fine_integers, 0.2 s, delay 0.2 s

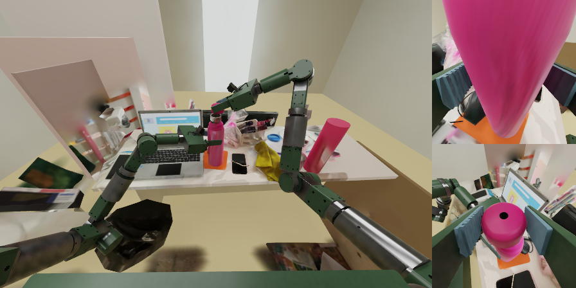R 661 -12 312, 29 82 -50, 94 -33 0, 49. L 674 -1 157, 42 -87 -25, -90 -43 0, 74. Base. Head 0 38. Camera 129 2 535, 80 -1 -60, -1 -100 1
66118,-1215,31166,-18853,-13339,-10919,4906,67392,-87,15732,17568,-11049,13512,7382,0,0,0,-1,6640

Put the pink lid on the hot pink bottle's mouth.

66830,-816,30598,-18835,-13315,-10923,752,67396,-105,15712,17533,-11031,13553,3268,-9,-1,-1,0,6623
